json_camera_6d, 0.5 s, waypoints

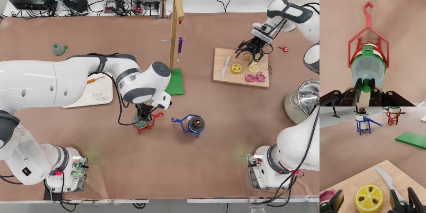R 487 -266 1127, -58 77 29, -73 -64 25, 78. L -97 46 916, -28 48 83, 46 83 -32, 16. Camera 1045, -1 -36 -93
{"right": {"position": [0.487, -0.266, 1.127], "rotation": [-0.377, 0.063, -0.924, -0.726, -0.640, 0.252], "gripper": 0.078}, "left": {"position": [-0.097, 0.046, 0.916], "rotation": [0.841, -0.295, 0.454, 0.462, 0.828, -0.318], "gripper": 0.016}}

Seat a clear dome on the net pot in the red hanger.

{"right": {"position": [0.505, -0.273, 1.128], "rotation": [-0.513, -0.053, -0.857, -0.613, -0.676, 0.409], "gripper": 0.056}, "left": {"position": [-0.094, 0.042, 0.906], "rotation": [0.840, -0.291, 0.458, 0.461, 0.828, -0.319], "gripper": 0.035}}
